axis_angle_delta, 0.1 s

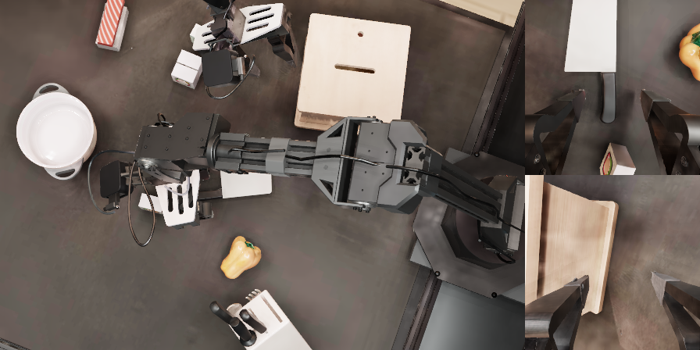R -111 88 50, 17 61 -78, 38 -77 -52, 59. L 107 59 24, 7 28 -96, 87 45 19, 55. Camera 234 202 1303, -14 -6 -99, -36 93 0

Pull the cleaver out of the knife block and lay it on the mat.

right position: 0.0 0.0 0.0; rotation: -0.38 -0.92 -0.03 0.1
left position: 0.1 -0.1 0.7; gripper: 5.9
